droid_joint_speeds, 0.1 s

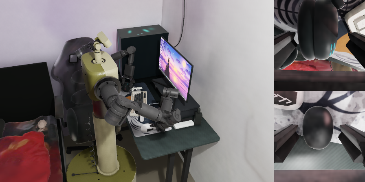R joints -35 82 30 -74 49 100 -44, 403 -165 19, 0 0 -100, 99 14 0, 64. L joints -114 -65 109 -102 -56 123 -64, 332 420 65, -27 -24 -93, 49 -87 8, 76. Camera -292 -1392 1320, 31 77 -56, 93 -37 0

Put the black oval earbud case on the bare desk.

[0.00, 0.00, 0.00, 0.00, 0.00, 0.00, 0.00, 0.70, 0.00, 0.00, 0.00, 0.00, 0.00, 0.00, 0.00, 0.00]
